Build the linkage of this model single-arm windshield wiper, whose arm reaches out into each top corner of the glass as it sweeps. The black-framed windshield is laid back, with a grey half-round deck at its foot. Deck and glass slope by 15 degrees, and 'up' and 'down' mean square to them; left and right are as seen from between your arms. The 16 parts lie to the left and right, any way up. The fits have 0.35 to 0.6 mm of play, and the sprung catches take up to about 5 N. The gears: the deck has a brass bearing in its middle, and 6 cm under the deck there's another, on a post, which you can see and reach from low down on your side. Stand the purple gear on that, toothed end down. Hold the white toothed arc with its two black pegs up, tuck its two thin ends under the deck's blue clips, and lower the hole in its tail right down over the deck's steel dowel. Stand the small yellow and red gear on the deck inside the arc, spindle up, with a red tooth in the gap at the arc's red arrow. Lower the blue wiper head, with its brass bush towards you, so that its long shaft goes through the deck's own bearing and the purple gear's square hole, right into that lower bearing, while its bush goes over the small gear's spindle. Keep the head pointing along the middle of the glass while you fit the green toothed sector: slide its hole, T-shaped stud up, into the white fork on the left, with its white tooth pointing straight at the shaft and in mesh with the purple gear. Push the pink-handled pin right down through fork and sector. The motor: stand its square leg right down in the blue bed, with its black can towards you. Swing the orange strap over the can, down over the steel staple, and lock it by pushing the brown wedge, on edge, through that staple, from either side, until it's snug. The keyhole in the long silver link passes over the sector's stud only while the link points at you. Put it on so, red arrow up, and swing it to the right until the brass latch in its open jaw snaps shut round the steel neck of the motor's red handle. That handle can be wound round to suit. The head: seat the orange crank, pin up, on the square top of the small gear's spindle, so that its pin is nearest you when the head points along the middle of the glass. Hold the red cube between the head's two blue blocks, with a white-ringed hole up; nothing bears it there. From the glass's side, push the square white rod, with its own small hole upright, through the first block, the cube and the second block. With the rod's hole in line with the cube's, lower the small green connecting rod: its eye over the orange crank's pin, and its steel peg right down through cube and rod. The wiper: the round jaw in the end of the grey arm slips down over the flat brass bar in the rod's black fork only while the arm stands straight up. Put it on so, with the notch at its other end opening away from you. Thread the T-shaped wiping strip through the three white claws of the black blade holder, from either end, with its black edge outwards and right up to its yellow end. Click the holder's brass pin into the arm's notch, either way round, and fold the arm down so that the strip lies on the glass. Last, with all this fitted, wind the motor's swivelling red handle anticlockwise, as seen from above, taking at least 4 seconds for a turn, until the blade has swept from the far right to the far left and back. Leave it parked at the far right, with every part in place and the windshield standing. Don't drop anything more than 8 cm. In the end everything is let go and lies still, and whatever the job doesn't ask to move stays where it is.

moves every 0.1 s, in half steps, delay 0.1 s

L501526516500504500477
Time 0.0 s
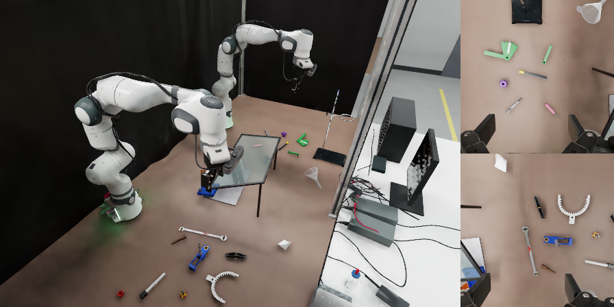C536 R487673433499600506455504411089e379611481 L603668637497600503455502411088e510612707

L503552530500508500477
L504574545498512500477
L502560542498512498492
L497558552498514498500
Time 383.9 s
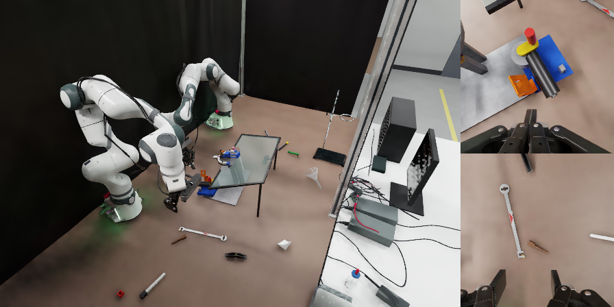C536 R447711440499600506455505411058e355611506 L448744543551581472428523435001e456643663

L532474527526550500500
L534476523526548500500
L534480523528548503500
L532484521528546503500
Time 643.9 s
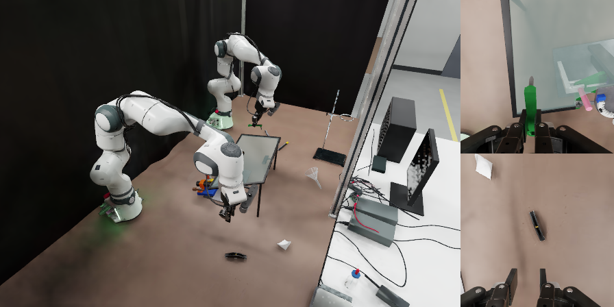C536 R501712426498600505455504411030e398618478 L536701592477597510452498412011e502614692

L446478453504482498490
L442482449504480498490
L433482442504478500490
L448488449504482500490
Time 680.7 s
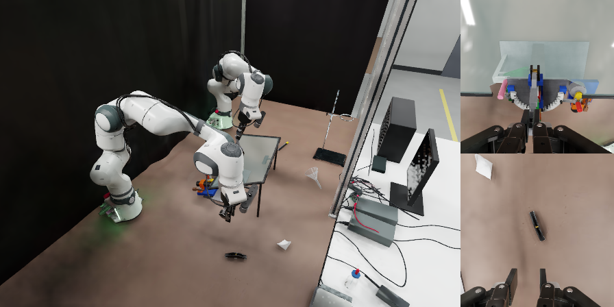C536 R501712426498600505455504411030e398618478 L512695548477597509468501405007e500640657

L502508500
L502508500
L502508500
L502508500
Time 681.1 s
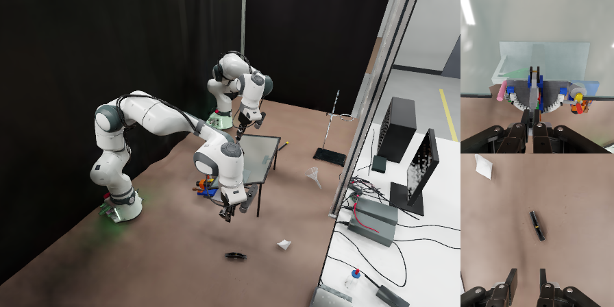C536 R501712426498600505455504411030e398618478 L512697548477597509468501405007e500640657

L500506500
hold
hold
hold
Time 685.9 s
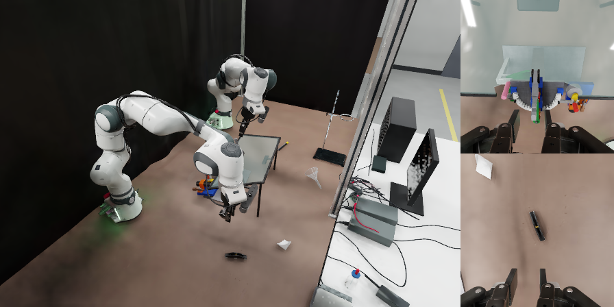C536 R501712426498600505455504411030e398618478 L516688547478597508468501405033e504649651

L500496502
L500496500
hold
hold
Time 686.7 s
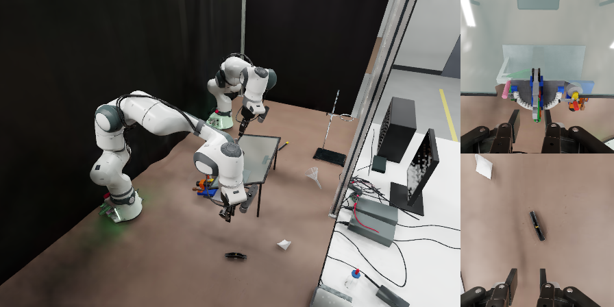C536 R501712426498600505455504411030e398618478 L516688547477597508468500405033e504647652

hold
R506524497502492504532 L514504517e494464524
R506524497502492504532 L518504522e491454529
R512548495501488508532 L534508549
R519562492501486510520 L546508572
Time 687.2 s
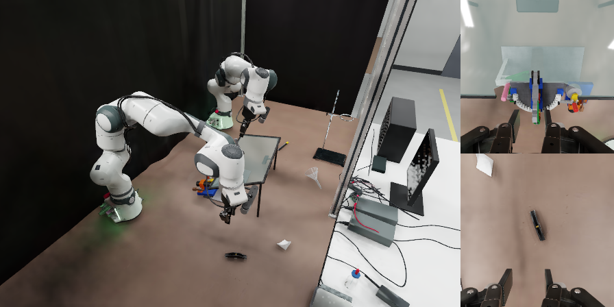C536 R502714426497600505458504409049e400619478 L518689547477597507468499405033e504644654

R519556492501488508508 L538506570
R521562492501486510500 L541510582
R523566490501482510500 L542512586
R525572490501480512500 L548518589
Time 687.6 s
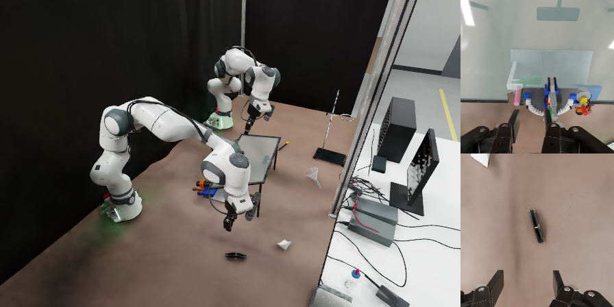C536 R503723426492600505464502407062e406623477 L525690556475597506469498405033e503634663

R521558492501484510500 L537514574
R521562494503484510500 L537514574
R519566492503484510500 L541514574
R519572492505482512500 L549516579503502494500
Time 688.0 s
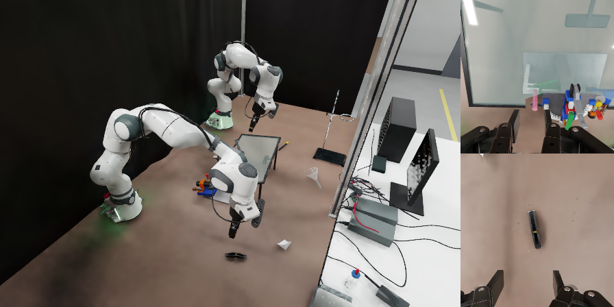C536 R506733425486599504473500404062e414629476 L531692566475597507469499405033e502626671

R517558492503486510500 L540512566
R515562491503484510500 L542510568501504494500
R513566493503482512500 L546508569499504492500
R509572493503480512500 L551510575499506490500
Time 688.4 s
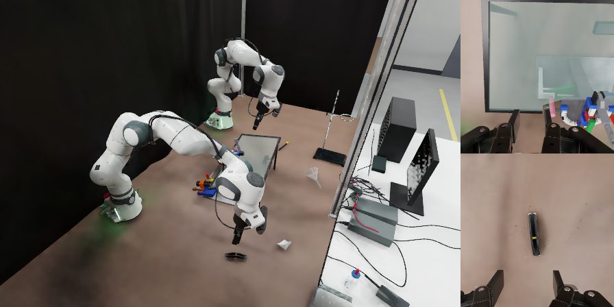C536 R508744424480598503482500402062e421635475 L538695576475597508469499405033e502621678

R507558491503486510500 L542506562499504492500
R501554490501490508500 L544506564499506492500
R495548489499494506500 L548506567499506490500
R491546491500494504500 L556508571499508488500
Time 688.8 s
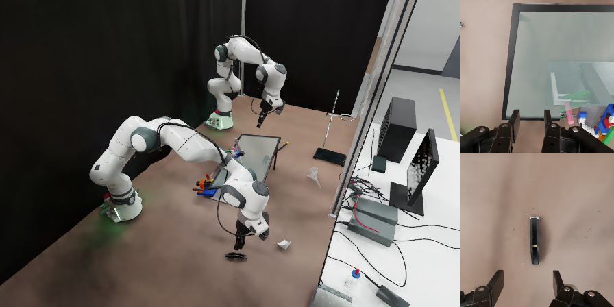C536 R508754424476597503489500401062e426642474 L545697586477597507467499405033e502617685

R493534491e502510478 L545504556499506488500
R493536491e500508478 L545502558497506488500
R489538491 L548502563497506488500
R483542488 L556504571497508488500
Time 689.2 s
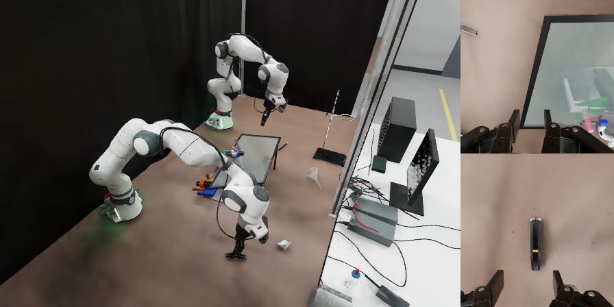C536 R508760425474597504491501400062e427644473 L551700596479598507465499406033e502614692

R483536490 L547500559499506488500
R485524493 L549498559499506488500
R488512495 L553498559497506488500
R490502495 L558502566497508486500
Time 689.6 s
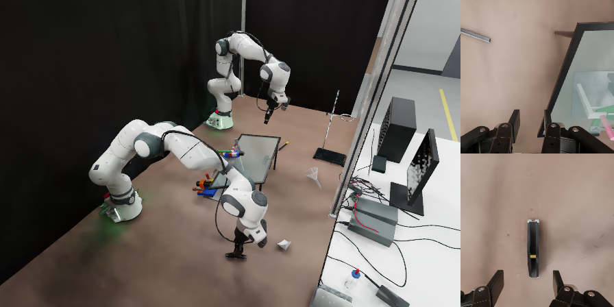C536 R507765424474597504490501400062e428646472 L558703606482598507463499407033e502612698

R491500493 L551498555497506488500
R490498495 L551496557497506488500
R492496499 L555496559497506488500
R494494501 L562498566499508486500
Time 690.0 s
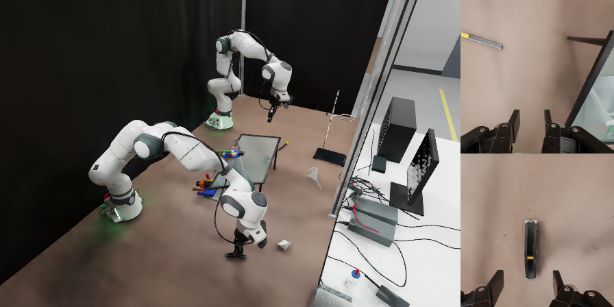C536 R506766423474597502492500400062e428646471 L565705616484599505461499408033e503611704

R496492504 L553494553499506486500
R498492504 L553494555499506486500
R498496502 L557494557497506486500
L564494566497506486500
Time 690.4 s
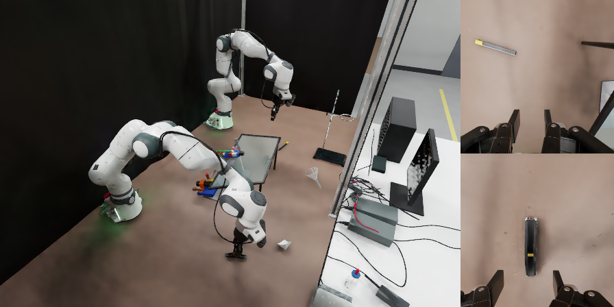C536 R506765423474597502492500400062e427645471 L571708625487599505459500409033e503610709

L555490553499506488500
L557490557499506488500
L561490558499506486500
L567492562499506486500
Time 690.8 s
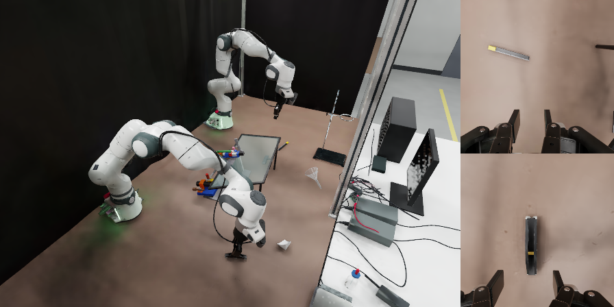C536 R505764424474597502492500400062e427644471 L578710635490599504457499410033e503609714

L557490553499504488500
L554488547499504488500
L548484541499504488500
L547482534501504488500
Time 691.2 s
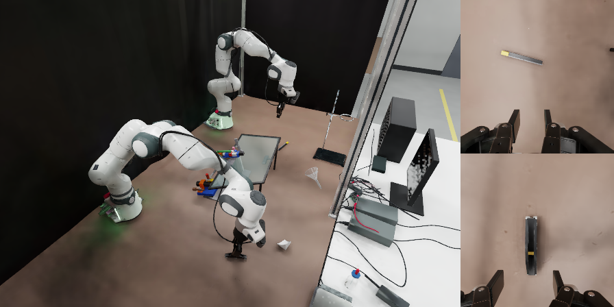C536 R505764424474597502491500400062e427644471 L584713643491600503456499410033e503609717

L543482530501502490500e493498505
L542480526501502490500
L538478520501502490500
L535478513501502490500
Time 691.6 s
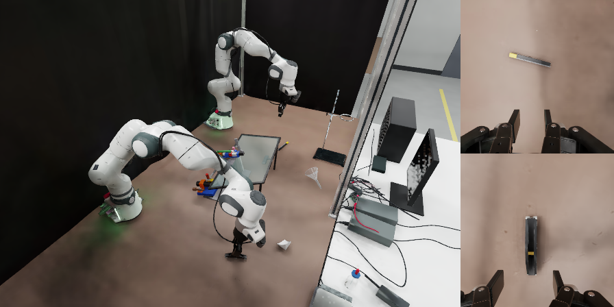C536 R505764424474597502491500400062e427644471 L588714649492600503456499410033e503609718

L531478509501502490500
L529478509503502490500
L531478509503502490500
L529478509503502490500
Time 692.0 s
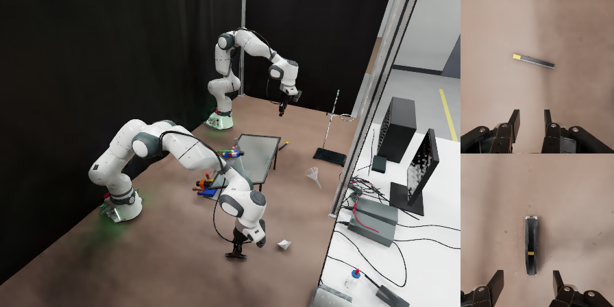C536 R505765424474597502491500400062e427644471 L589714651492600502456499410033e502609719

L528476505503502490500
L526476502503502490500
L526476500503502490500
L526476500503502490500
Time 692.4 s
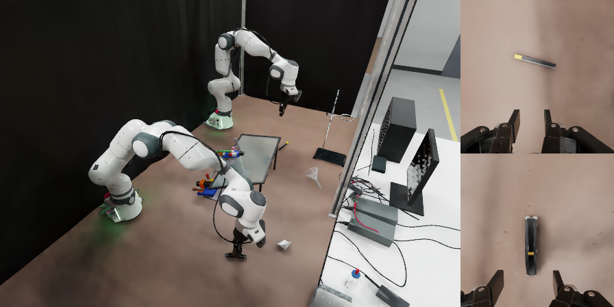C536 R505765424474597502492500400062e427644471 L590715652492600502456499410033e502609719

L526476500503502490500
L520476498503502492500
L514480497
L508486497
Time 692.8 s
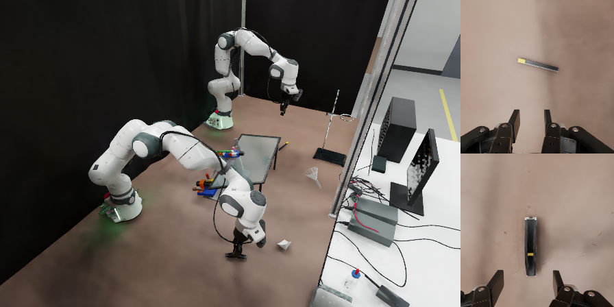C536 R506765423474597502492500400062e427644471 L592713652496600503454501411033e502609719

L504494498
hold
hold
L498502502
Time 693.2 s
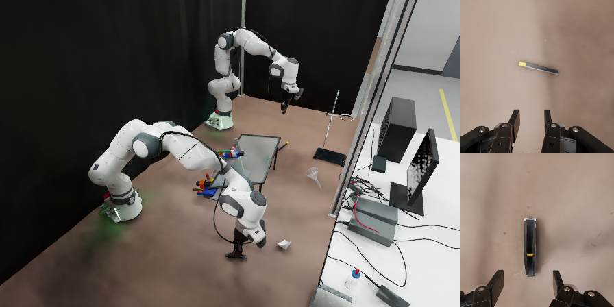C536 R506765423474597502492500400062e427645471 L593711652497600503454501411033e502609719

hold
hold
hold
hold
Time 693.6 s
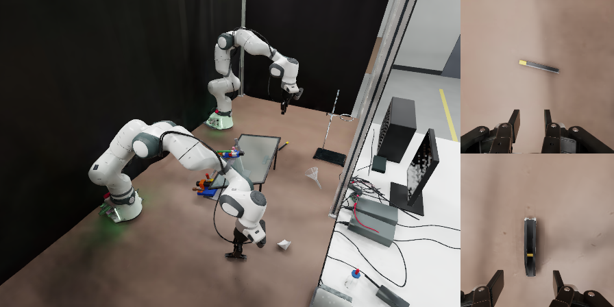C536 R506765423474597502492500400062e427645471 L593711652497600503454501411033e502609719

R494516501
R488530501
R486536501
R488540501
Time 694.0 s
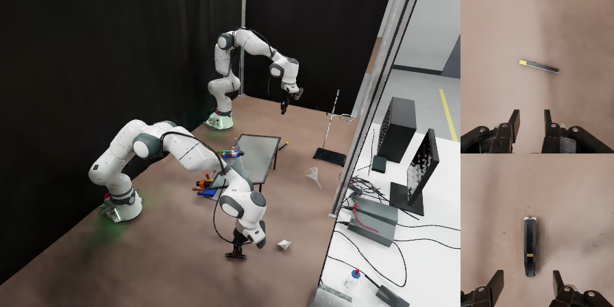C536 R505766423474596502492500400062e428645471 L593711652497600503455501411033e502609719

R488536501
R490524503
R492520503
R492516503
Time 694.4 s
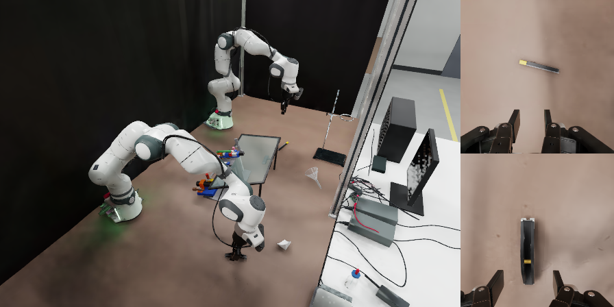C536 R504771423473596501492499400062e429647471 L593711652497600503455502411033e502609719

R492516503
R491518505
R489520505
R491520505
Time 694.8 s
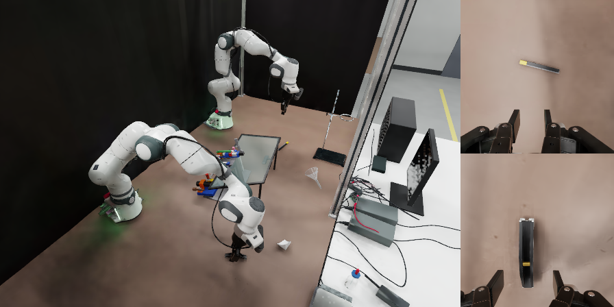C536 R504773423473596501492499400062e429648471 L593711652497600504455502411033e502609719

R493514505
R493510505
R495504506
R495502506
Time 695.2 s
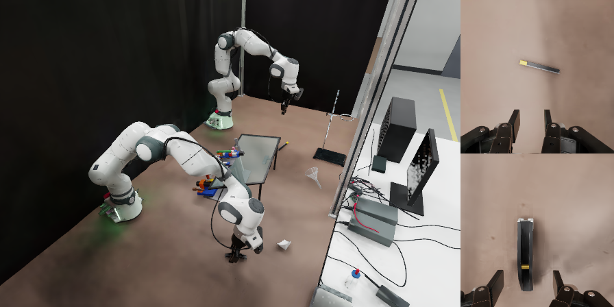C536 R503775423473596501492499400062e430648471 L593711652497600504455502411033e502609718

R495502506
R495502506
R495502506
R495498508
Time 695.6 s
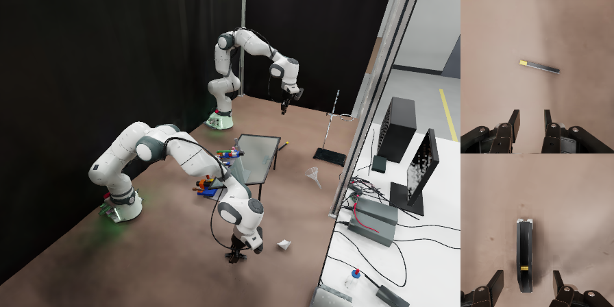C536 R503776423473596501492498400062e430648471 L593711652497600504455502411033e502609718

R497496508
R499492508
R499492508
R501494506
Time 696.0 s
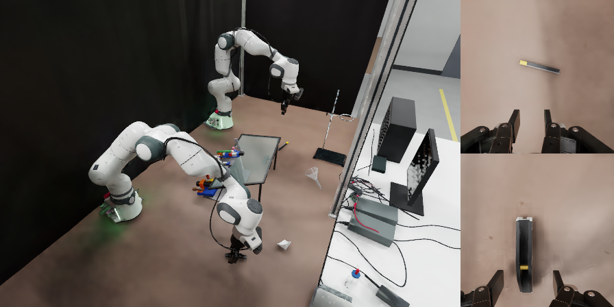C536 R502776423474596501492498400062e429648471 L593711652497600504455502411033e502609718

R501498506
R502502504
hold
hold
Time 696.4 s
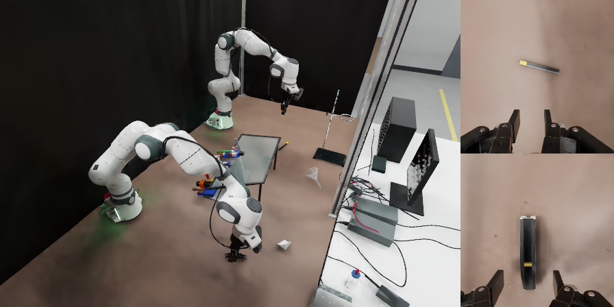C536 R502775424474597502491499400062e429647471 L593711652497600504455502411033e502609718

hold
hold
hold
hold
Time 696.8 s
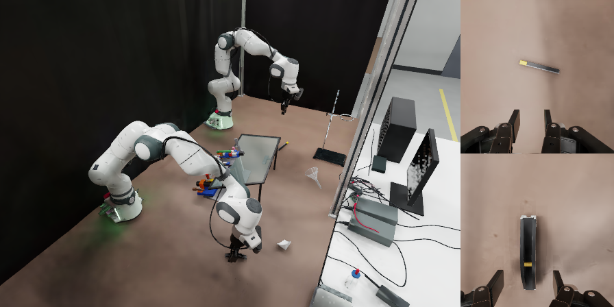C536 R502775424474597502492500400062e429647470 L593711652497600504455502411033e502609718

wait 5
R502502498500502502460
R502502498500502502460
R502502498500502502460
R502502498500502502460
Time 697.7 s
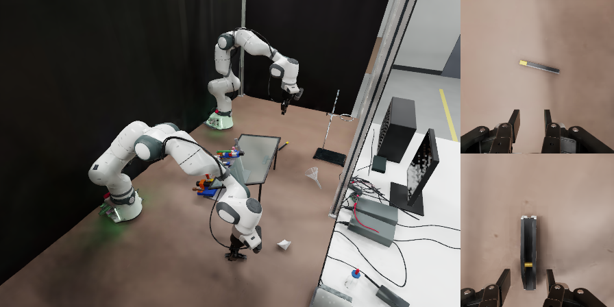C536 R502775424474597502492500400040e429647470 L593711652497600504455502411033e502609718

R502502498500502502468
R500500498500502502479
R500500498500502502484
R500500498500502500484
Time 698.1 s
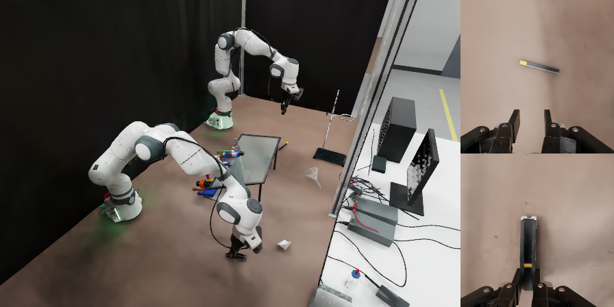C536 R503775424474597502491500400017e429647470 L593711652497600504455502411033e502609718

R498500498500500500484
hold
hold
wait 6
L507516507496516500530
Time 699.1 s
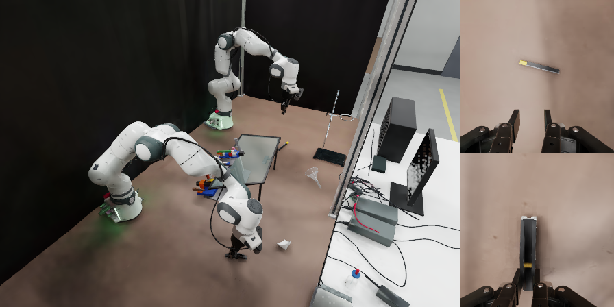C536 R503775423474597503491500400017e429648470 L593711652497600504455502411033e502609718

L517534512492532499530
L527550517490548499529
L531562517488554499517
L531568515488556499500
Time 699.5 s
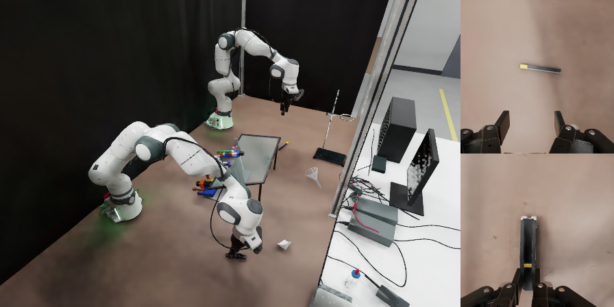C536 R503775423474597503491500400017e429648470 L595714654498600502442501419060e503609719

L529570509486556501500
L532570505486558501500
L534570505488558499500
L535568507488556499500
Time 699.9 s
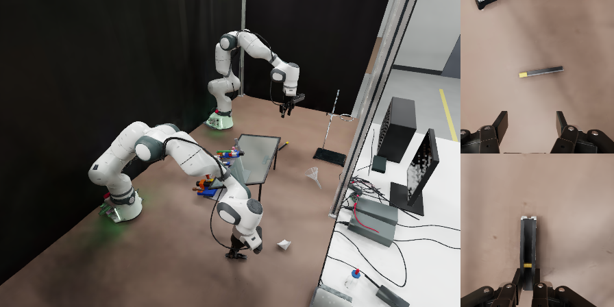C536 R503775423474597503491500400017e429648470 L599722657498600497421496439062e505609717

L535568507488556499500
L535568509488556499500
L537568513488556497500
L537568515488556497500
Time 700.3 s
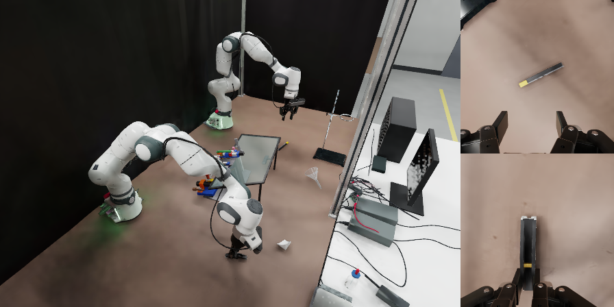C536 R503775423474597503491500400017e429648470 L602730659496600492407493464062e508610712

L537566515488554497500
L537564515488554497500
L539562514490554495500
L539560510490556495500
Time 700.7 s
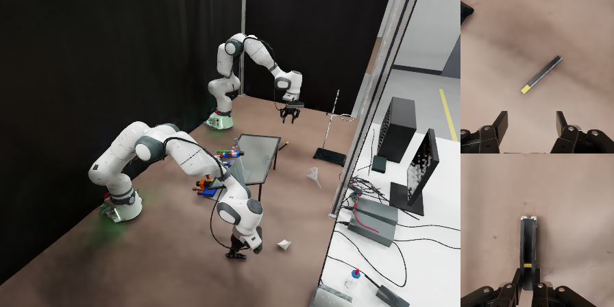C536 R503775423474597503491500400017e429648470 L605738661493599487401492493062e512612707

L538558505490556495500
L536558503488556497500
L534558503488556497500
L530556503488556497500
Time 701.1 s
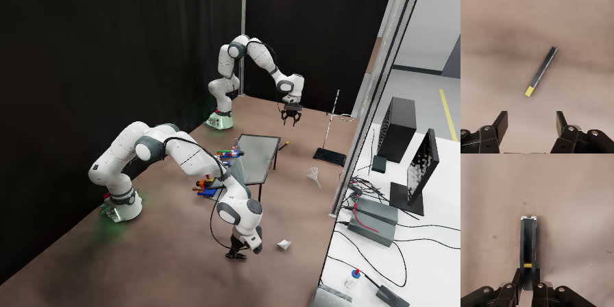C536 R503775423474597503491500400017e429648470 L608744663491598485403494522062e516615702

L526554502488554499500
L522552500488554501500
L518550498488556501500
L515558493490548501500
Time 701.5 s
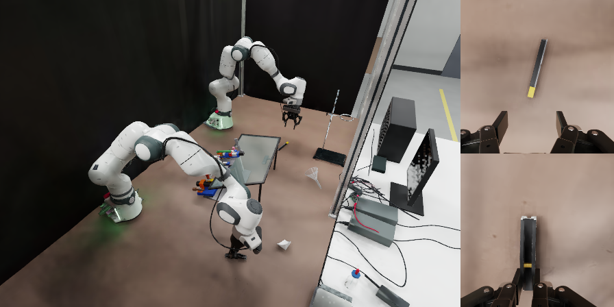C536 R502775423474597503491500400017e429647470 L610749664487598483413497549062e521618698

L511566491490538501500
L509562489492526501500
L507560489494516501500
L507554491494508499500
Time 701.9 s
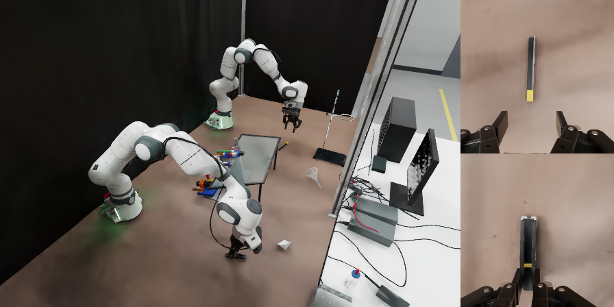C536 R502775423474597503491500400017e429647470 L610755663484597483423498564062e526621695

L509548491494504499500e531522491
L509544493
L509542495
L510540497
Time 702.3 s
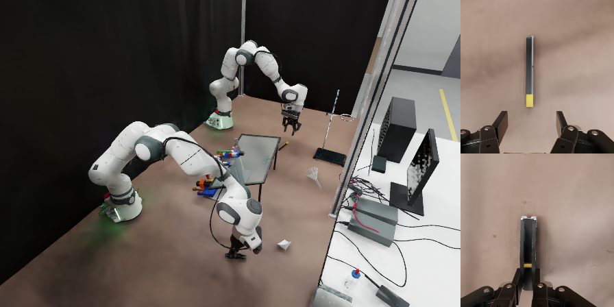C536 R502775423474597503491500400017e429647470 L609760662483597483425498566062e528623694

L510540497
L508540497
L508534497
L510530497
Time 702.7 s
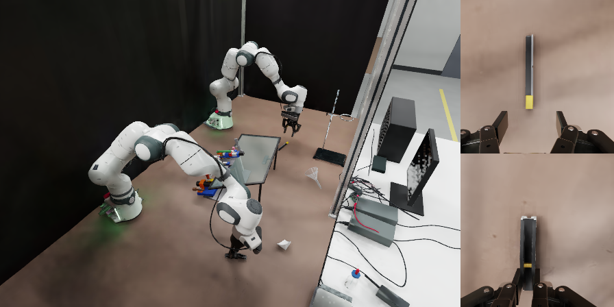C536 R502775423474597503491500400017e429647470 L609762661483597483425498566062e529624693

L510524499
L512522499
L512522499
L512522499
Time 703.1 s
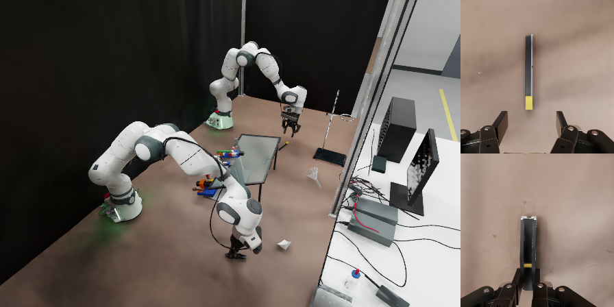C536 R502775423474597503491500400017e429647470 L609763661483597483425498566062e529624693

L510520501
L508516501
L504508498
hold
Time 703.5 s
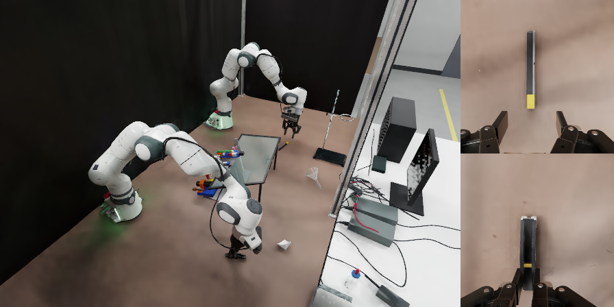C536 R502775423474597503491500400017e429647470 L610766661483597481425500566062e531625692

L500496496
L498494498
L498496500
L496496502
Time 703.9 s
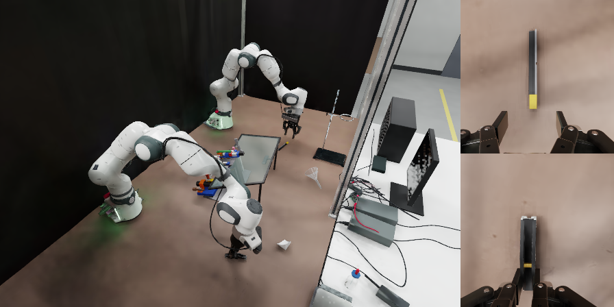C536 R502775423474597503491500400017e429647470 L611766661483597481425500567062e532626692

L496496502
L496496502
L496496502
L496496502
L496496502
L496496502
L496496502
L496496502
L496496502
L496496502
L496496502
L492514497
L489528493
L491530491
L493536487
L499540488
L501544488
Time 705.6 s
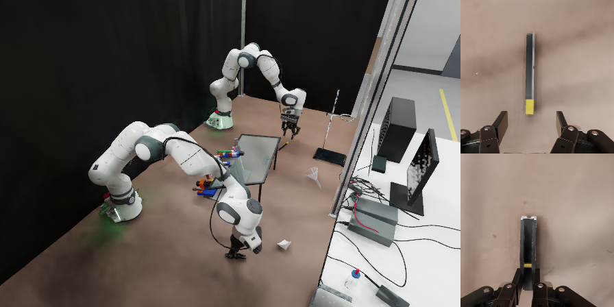C536 R502775423474597502491500400017e429647470 L609768660483596480425500566062e532626692

L505542490
L507542493
L507542493
L509538495
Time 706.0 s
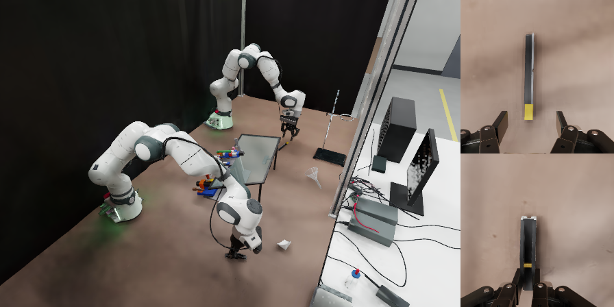C536 R502775423474597502491500400017e429647470 L608771659483596480424500566062e532627691

L509538493
L509540493
L509536493
L509532495
